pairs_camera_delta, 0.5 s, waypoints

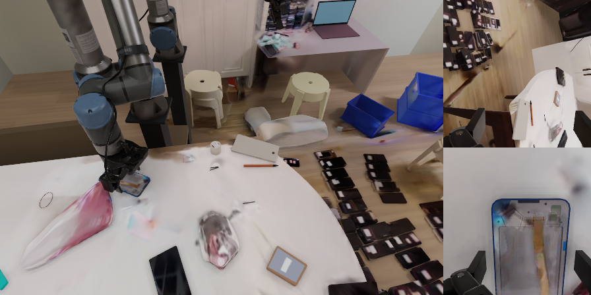R -300 106 790, -1 65 76, -38 70 -60, 88. L 234 -474 923, 31 95 -9, -8 -7 -99, 87. Camera 687, 0 -65 -76

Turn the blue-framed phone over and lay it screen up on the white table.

R: position x=+0 y=+5 z=+7 | L: position x=+0 y=+0 z=+0
